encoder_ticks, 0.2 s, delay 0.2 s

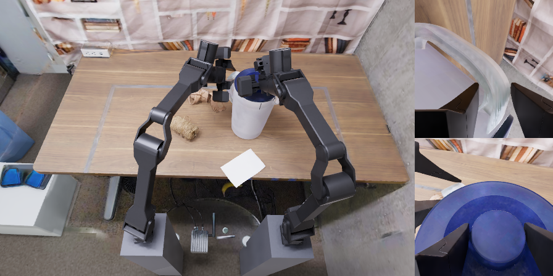R joints 15 91 89 -36 0 0, 448 -131 286, 77 20 -61, 25 -97 0, 46. L joints -24 121 114 -28 22 -108, 515 -54 242, 54 -65 -53, 70 -1 71, 26. Camera -187 39 913, 53 0 -84, 1 -100 1
2216,3088,3066,1643,2047,2051,46,1771,3430,3349,1728,2301,823,26

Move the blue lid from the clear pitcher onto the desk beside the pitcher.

2214,3101,3127,1591,2047,2050,2,1769,3430,3346,1731,2296,822,17
